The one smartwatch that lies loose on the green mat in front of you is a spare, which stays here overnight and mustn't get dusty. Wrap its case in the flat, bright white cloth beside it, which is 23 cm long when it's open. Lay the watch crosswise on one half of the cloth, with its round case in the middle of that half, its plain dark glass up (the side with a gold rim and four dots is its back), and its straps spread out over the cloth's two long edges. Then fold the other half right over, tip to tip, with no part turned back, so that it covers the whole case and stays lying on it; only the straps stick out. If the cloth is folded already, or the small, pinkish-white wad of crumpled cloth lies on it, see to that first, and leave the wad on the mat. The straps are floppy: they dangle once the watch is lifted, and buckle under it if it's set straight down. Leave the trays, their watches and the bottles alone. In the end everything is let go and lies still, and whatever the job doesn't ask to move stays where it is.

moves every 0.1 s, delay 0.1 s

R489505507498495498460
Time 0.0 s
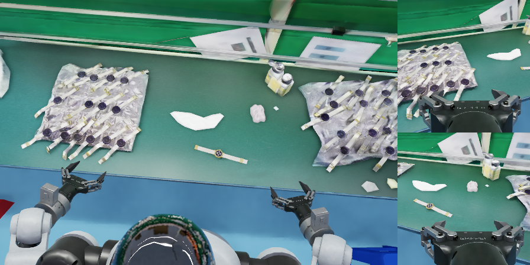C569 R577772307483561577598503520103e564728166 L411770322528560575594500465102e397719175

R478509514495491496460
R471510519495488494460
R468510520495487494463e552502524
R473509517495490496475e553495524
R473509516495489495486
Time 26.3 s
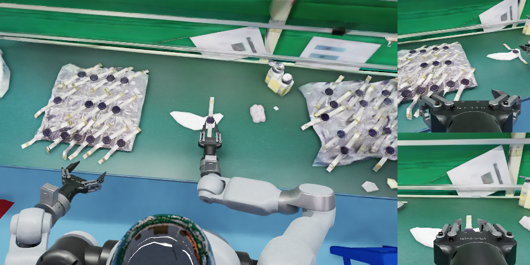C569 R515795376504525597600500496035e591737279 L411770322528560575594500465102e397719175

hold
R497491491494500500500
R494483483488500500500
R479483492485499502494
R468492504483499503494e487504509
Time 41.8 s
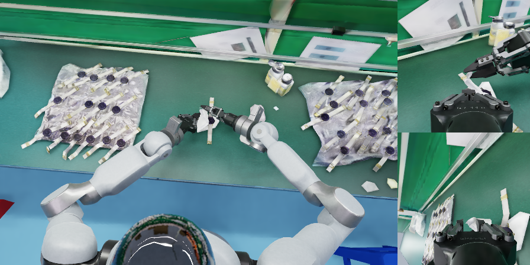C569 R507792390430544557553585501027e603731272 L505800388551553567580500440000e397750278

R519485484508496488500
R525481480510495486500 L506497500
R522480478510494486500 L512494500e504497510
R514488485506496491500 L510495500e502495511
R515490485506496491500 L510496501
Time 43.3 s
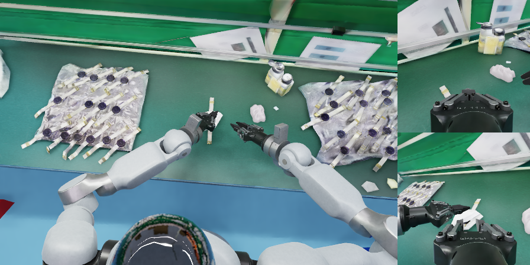C569 R537783367445555563584536541027e624708249 L523797388552553567579500439000e406749287

R521503484506497491500 L495482488e485491504
R517504484504497492500 L489484486500502500500
R519503483506496490500 L478486482
R521504483506497490500 L475487483499501501500
R519504483505497491500 L476491483e469484495
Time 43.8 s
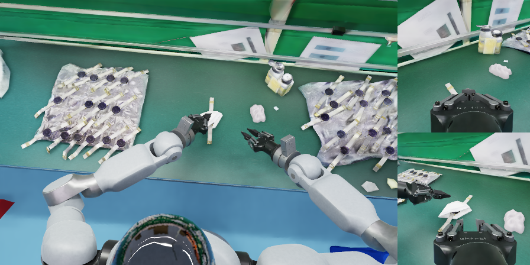C569 R549784359451556567585513551027e628700241 L514790380552555566578500438000e394744285

R519503484506496490500 L471493485500502500500e464480495
R519503484506497490500 L468496487
R511503490502499495500 L470495485500502500500
R503503495 L469496484
L469496486499501500500
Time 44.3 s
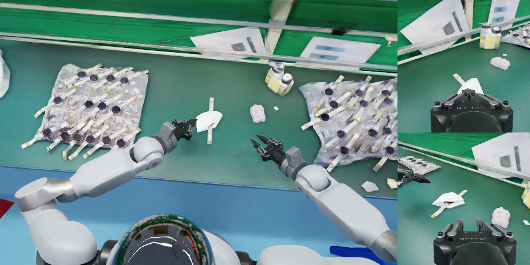C569 R555785354455556569584500555027e629695236 L500788374553555565577501436000e380737280

L470496485499502500500e470476488
L469495485e470473487
L469498485
L472498484499502500500
L474497487
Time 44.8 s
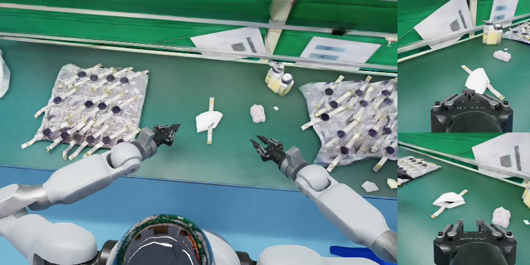C569 R555785353455556569584500555027e629695236 L484786367555555563575500434000e366725273

L477497491
L483498490499501500500
L490499493
L492498496
L492498494
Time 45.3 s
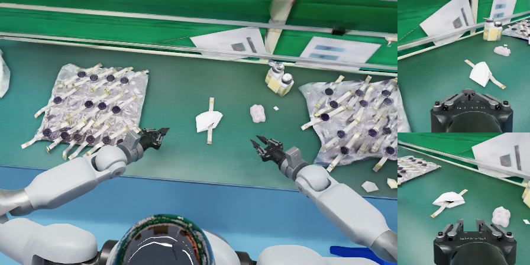C569 R556785353455557569584500555027e629695236 L474786363555556562574500433000e359716268

L490499495
L493499495
L494499496500501500500
L495499497
L495499497
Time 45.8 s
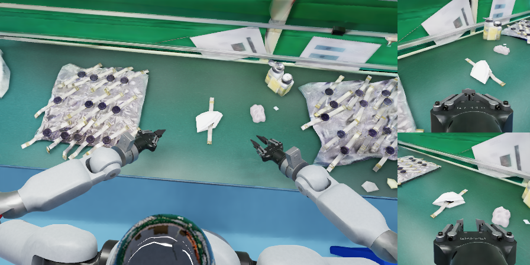C569 R556785353455557569584500555027e629695236 L470785362556556561574500433000e357713266

L495499496
L495499497
L498500498
hold
hold
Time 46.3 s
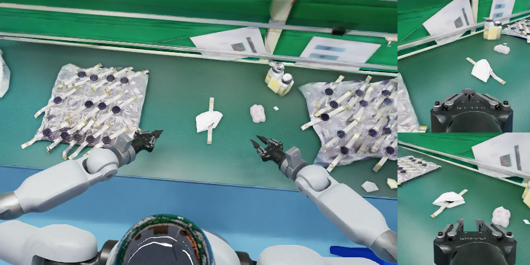C569 R556785353455557569584500555027e629696237 L468785361556556561574500433000e355711265

hold
R492504512497503499509
R484509523493507498509
R475505531492509499507
R475505531492509499500
R477504530493508498500
R479506530493508498500
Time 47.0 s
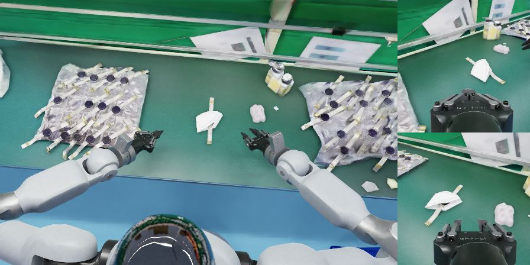C569 R547791365468569565591504541036e623708250 L469785361556556561574500433000e355711265

R478506532492508498500
R479506531492508498500
R479505531493509499500
R480508531492509498500
R479507530492508498500e472507547
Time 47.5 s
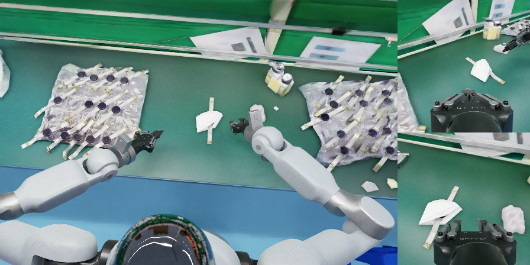C569 R537796379481580557597505525036e611721269 L469785361556556561574500433000e355711265

R479506531493509498500e470500549
R482507532493509497500
R480509530492509497500
R482509530492509497500
R483507528492508498500e464489541
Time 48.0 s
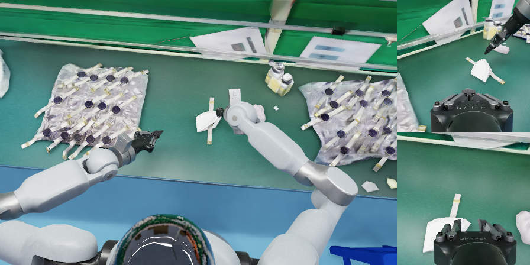C569 R526801393493588546600503509036e594724290 L469785361556556561574500433000e355711265

R487506524493507498500e470482537
R494503522496506497500
R497502512498504498500
R497503509498503499500e489485515
R496503510497503499500e488480518
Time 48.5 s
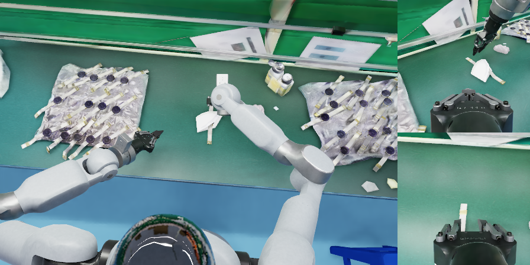C569 R521804400498592538600503499036e581720302 L469785361556556561574500433000e355711265

R497500512498502498500
R498501510499502498500
R498502506499502499500
R497501505498502499500e491482513
R498500505e492478514
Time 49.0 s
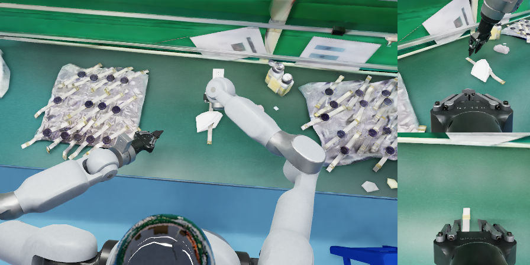C569 R518805403500594535600501496036e575716308 L469785361556556561574500433000e355711265

R501497510500501498500
R500501507499502499500
R498501503
Re497489506
R501499501e500488505
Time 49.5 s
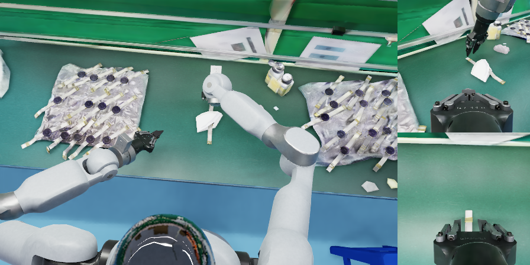C569 R517806405501594533600501494036e572710312 L469785361556556561574500433000e355711265

R503497503
hold
hold
hold
hold
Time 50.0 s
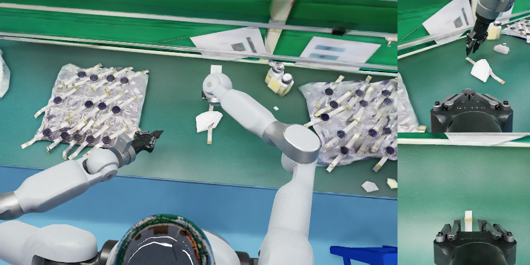C569 R518805405502594533600500494036e571708313 L469785361556556561574500433000e355711265

hold
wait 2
R500509504
R500516506
R501516504
R502514502
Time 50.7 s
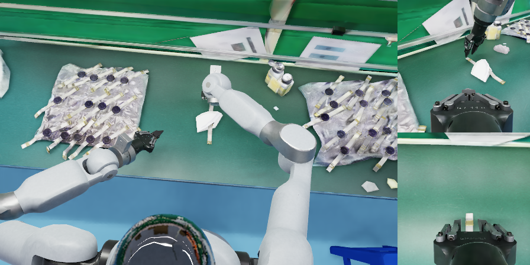C569 R517808407502594534600500494036e569708313 L469785361556556561574500433000e355711265

R501512503e491495505
R501509501e494491505
R504504502
R502503502
R501505501
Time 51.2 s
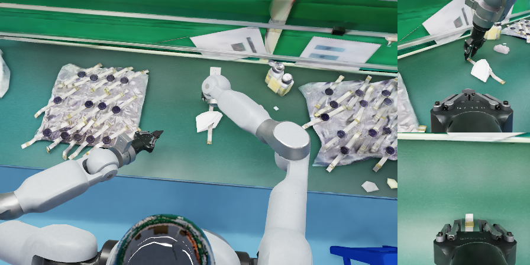C569 R518812408502594534600500494036e566707314 L469785361556556561574500433000e355711265

R500506500
R501505499500501500464
R500503499500501500464e498496502
R500503498499500500476e498495502
R499502499499499500485
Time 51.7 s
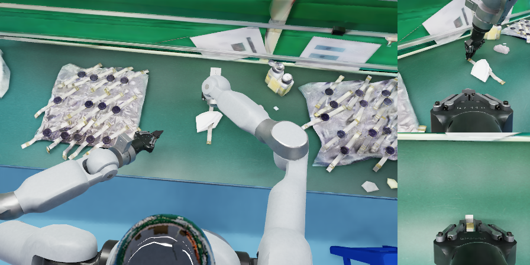C569 R518813409503594534600500493017e565707315 L469785361556556561574500433000e355711265

R500502499500500500485
R500502498500500500485
R500500498
R500499499
R499499501
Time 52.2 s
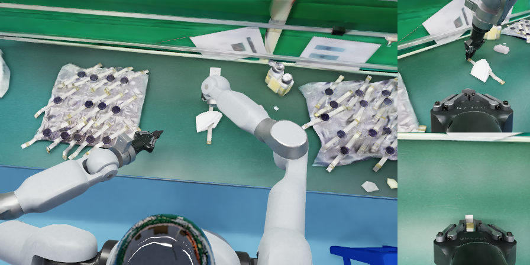C569 R518813409503594534600500493017e565707315 L469785361556556561574500433000e355711265

R499499503
R498499504
R498499505e493492504
R499499504e495492504
R501499502
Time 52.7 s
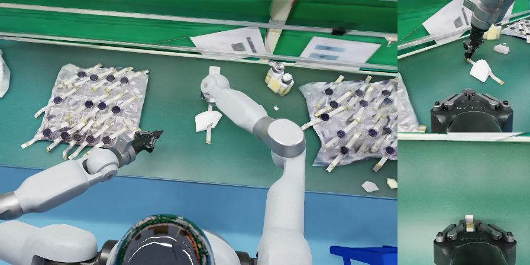C569 R517813409502594533600500493017e563706316 L469785361556556561574500433000e356712265

R501499501
R501499501
R501499501
R501499501
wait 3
L510507506
L521513511
L526518515
L525519517
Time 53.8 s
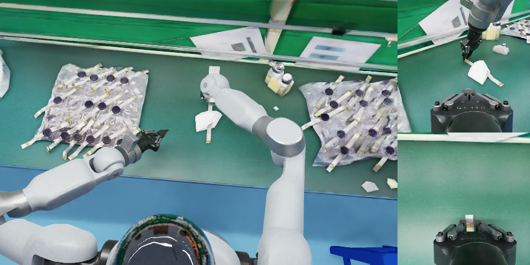C569 R517813410503594534600500493017e563705316 L475788363556556561574500432000e360717268

L523519516
L524519516
Re498493503 L525520517
Re498492503 L524520516
L523520516e527524510
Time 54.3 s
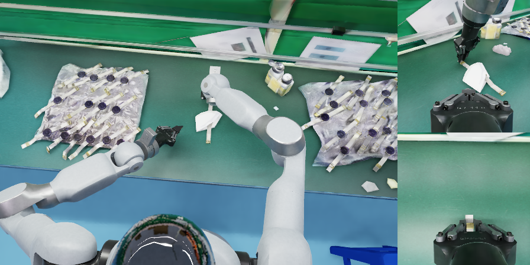C569 R517813410503594533600500493017e562704317 L488796371556556561574500432000e371731276

R498500500 L524521517e529523510
R498501499 L523518515
L517517512
L514515510
L512513508
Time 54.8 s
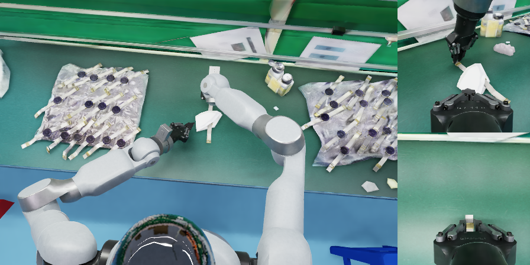C569 R517813410503594533600499493017e562703317 L500805378556556561574500433000e384740281

L506507505
L503507504
Re498494502 L504508504
Re498494502 L504508503
L502506502
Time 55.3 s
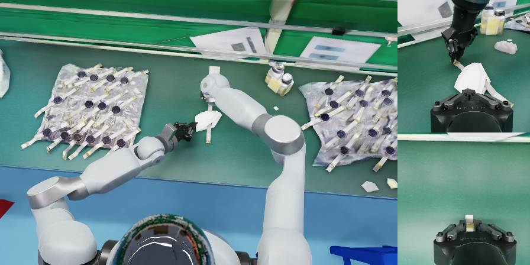C569 R517813410503594534600500493017e562702317 L503809380556556561574500433000e388742283

L501505501
L501505500
L501506500
L501506499
L500506499
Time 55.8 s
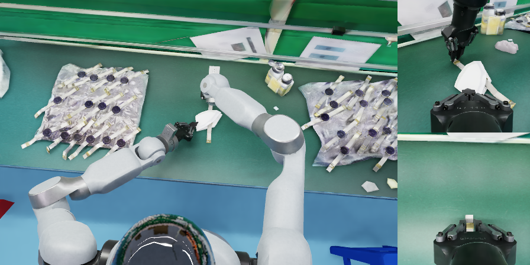C569 R517813410503594534600499493017e561701318 L503810381556555562574500433000e389742283

R499500501 L500505498
R499499502 L500505498
R499499503 L500505498
R498500503 L500505498
R498500503 L499505498
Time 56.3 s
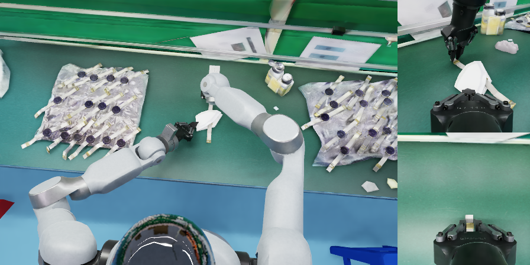C569 R517813411503594533600499493017e561701318 L503810381556555562574500433000e389742283

R498500503 L499505498
R498499502 L499505498
R499499502 L499505498
R499499501 L499505498
R499499501 L499505498
R499499501 L499504498
R499499501 L499504498
L499505498
L499505498
L499504498
L499504498
L499504498
L499505498
L499505498
L499503499
L499502499
R499500501 L499502499
R499500502 L499502499
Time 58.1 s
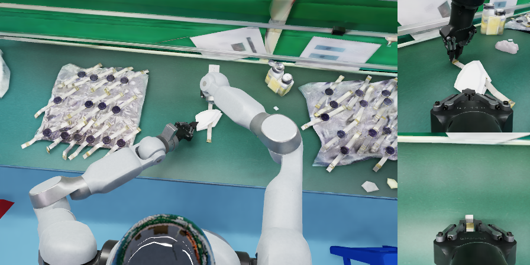C569 R517813411503594534600499493017e560702318 L503810381556555562574500433000e389742283

L499503499
R500501501 L499503499
L499502499
R501501501 L499502499
L500502499
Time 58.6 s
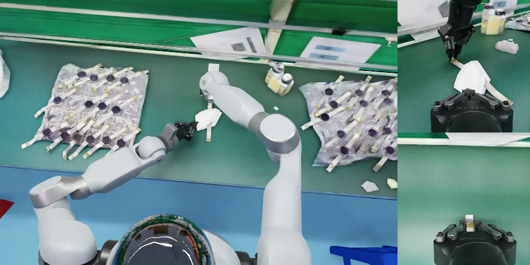C569 R516813412503594534600500493017e559702318 L503810381556555562574500433000e389742283

R501502500 L500502499
R501502499 L499502499
R501502499 L500502499
R501502499 L500502499
R501502499 L499502499
R501502499
R501501499
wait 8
R501500501
R501500503
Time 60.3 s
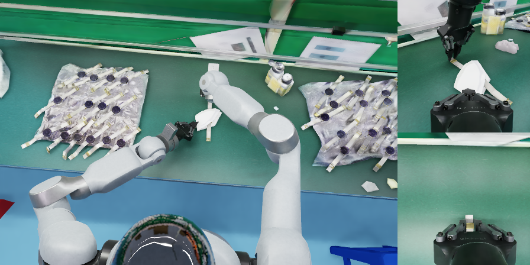C569 R516813413503594534600500493017e558702318 L503810381556556562574500433000e389742283

R501500503500500500518
R501500502500500500518
R501499502500500500515
R500499501500500500505
hold
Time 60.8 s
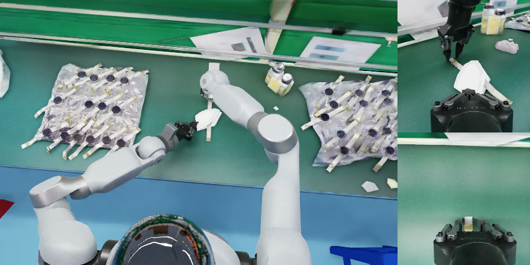C569 R517813413503594533600500493033e558701318 L503810381556556562574500433000e389742283

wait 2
R499484499503498500500 L498491498
R499469498505495501500 L496481496
R505463493507493501537 L493475496501500500540
R510466487507493501537 L494472498502500498540
R511470481506493500526 L492475498502500498540
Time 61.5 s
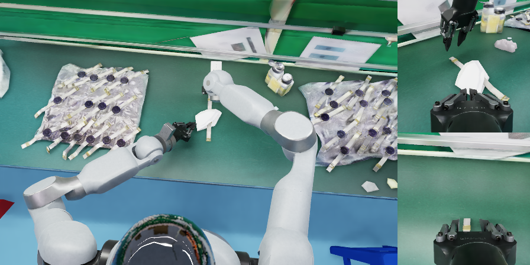C569 R519801411499591542600501501062e572694316 L499806378555558560574500433027e384739282

R515477478506494500508 L486476495502500498540
R519483474505494501500 L481476492502500498530
R523489470505494501500 L479477491502500499519
R514492481503496501500 L490480495502501498506
R512493479503496501500 L490480495502501498500
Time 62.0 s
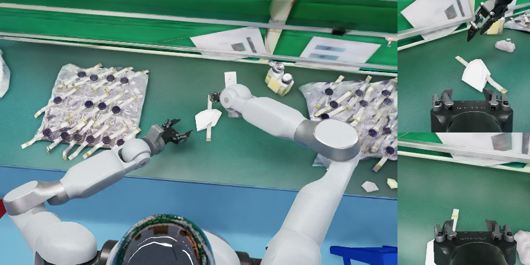C569 R527793402494587549600501510069e591686308 L490800374555558560574500433068e375734277

R517488477505495501500 L483478492
R525489472505495500500 L477476491
R514493481503497500500 L489480495502500498500
R513492481503497501500e523499477 L490480494502500498500
R516489480504496501500 L487479493502500498500
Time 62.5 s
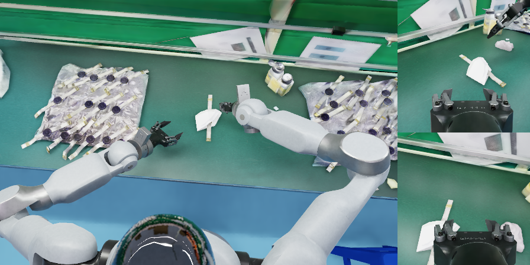C569 R535788392490583555598500517069e604682298 L481795369555558560574500432069e367727272

R519491478504497501500 L483480494
R513493481503496501500 L490481495503500498500
R507496488 L496485498502500498500
R507496492502499500500 L498486499
R507495492 L496485499
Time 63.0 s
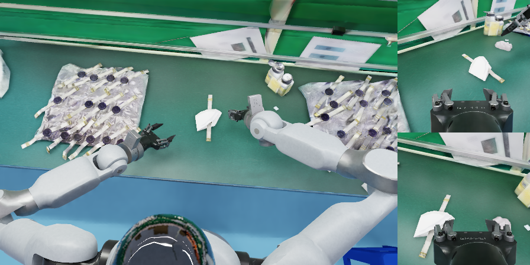C569 R542784384486579559597500523069e613681287 L473791365555558560574499433069e361720268

R509496491501499500500 L496486499
R506496493501498501500 L499487500
R505497494e507503488 L500488501
R505498495501499500500e506504490 L499488501
R504498495 L500488501
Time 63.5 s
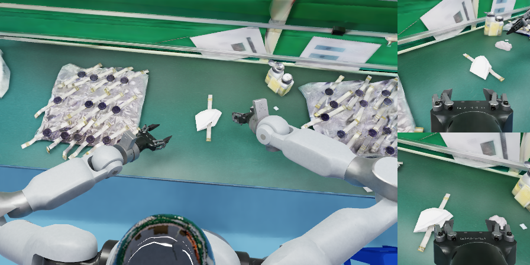C569 R545782381484578560597500525069e617681282 L470790363555558560574499433069e358717266

R504499495501500500500 L500488501
R504498496 L500488501
R503499497501499500500 L501489502
R502499498 L503489502
L504490503
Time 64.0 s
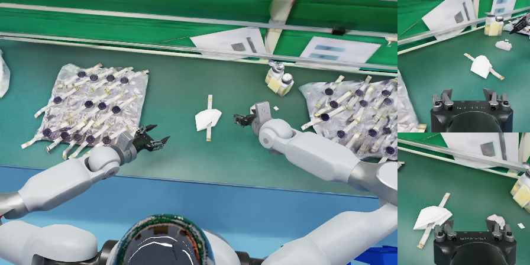C569 R546782379483577561596499527069e619681279 L468789362555558560574499433069e357715265

L504490503
L504490503
L504490504
L503494503
L501496502
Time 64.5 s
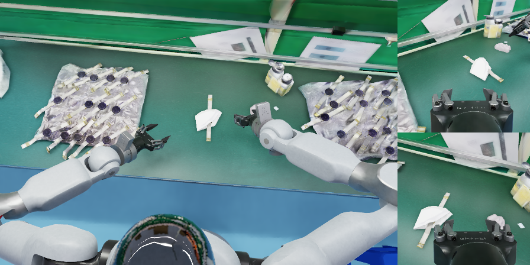C569 R546782379483577562596500527069e619681279 L469787363556557560574499433069e357714265

L501497501
L501498501
hold
hold
hold
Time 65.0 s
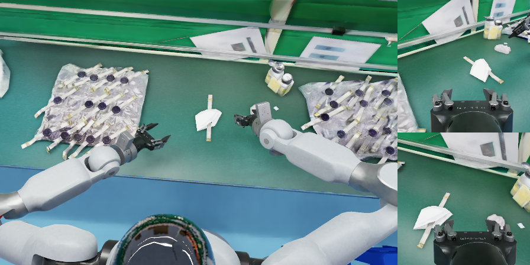C569 R546782379483577562596500527069e619681279 L469786363556556561574499433069e357714265

hold
hold
hold
hold
hold
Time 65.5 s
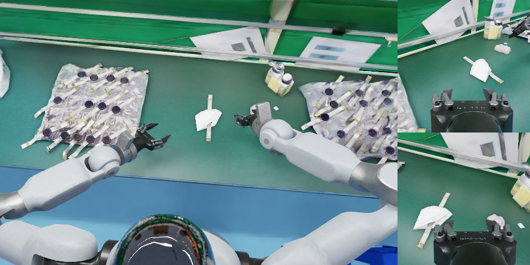C569 R546782379483577562596500527069e619681279 L469786363556556561574500433069e357714265

hold
hold
hold
hold
hold
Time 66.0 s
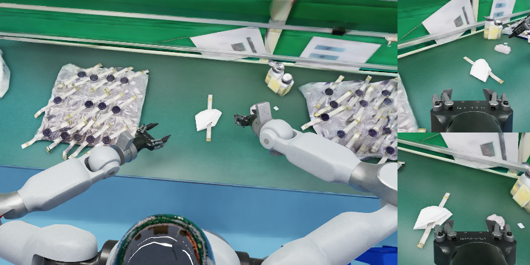C569 R546782379483577562596500527069e619681279 L469786363556556561574500433069e357714265

done
